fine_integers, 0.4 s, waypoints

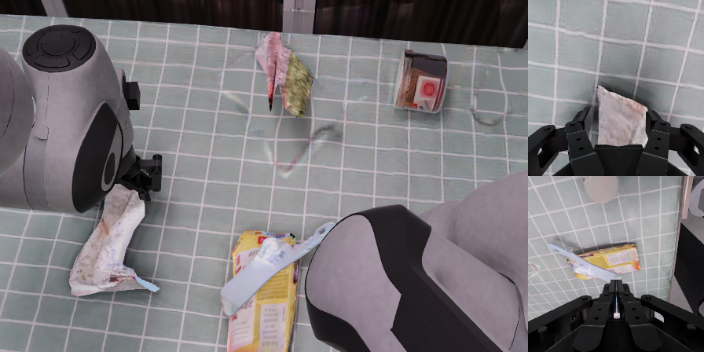R 319 -91 183, 6 42 -91, -99 15 0, 1. L 474 208 18, 0 1 -100, 18 -98 -1, 56. Camera 86 -44 890, 45 6 -89, 13 -99 0
31850,-9089,18301,-18182,21075,3976,139,47422,20824,1778,-31233,-2761,16,5567

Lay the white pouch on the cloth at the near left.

31856,-9060,18321,-18173,21098,4002,1,43754,24295,4669,-31211,-2818,49,4279
